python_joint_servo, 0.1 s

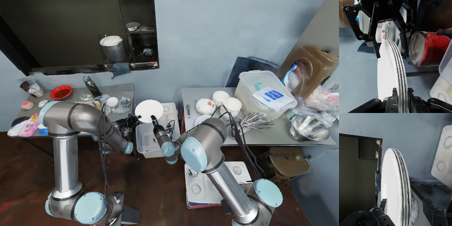R joints 133 -41 106 -228 -114 -86, 524 134 126, 91 31 -27, -23 -15 -96, 61. L joints 77 -49 130 -240 -129 -76, 547 237 127, 57 -77 -29, -17 23 -96, 17. Camera -97 50 971, 62 -3 -78, -7 -100 -1
right.servo_j([2.330, -0.718, 1.854, -3.987, -1.986, -1.510])
right.gripper.move(0.061)
left.servo_j([1.341, -0.850, 2.270, -4.190, -2.245, -1.330])
left.gripper.move(0.017)

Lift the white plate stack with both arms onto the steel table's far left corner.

right.servo_j([2.327, -0.722, 1.860, -3.989, -1.976, -1.513])
right.gripper.move(0.021)
left.gripper.move(0.000)
